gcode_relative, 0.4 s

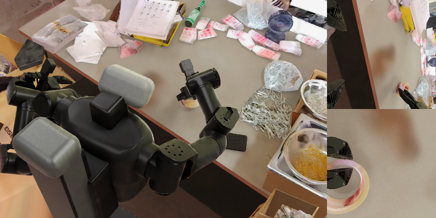R 578 82 59, 26 46 -85, 87 -50 0, 16. L 272 440 162, 75 -33 -58, -39 -92 1, 92. Camera -513 -576 1517, 52 37 -77, 58 -82 0

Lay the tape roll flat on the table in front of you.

T1 G91 G1 X-0.6 Y0.7 Z0.2 A0.0 B0.0 C0.0 S0.0
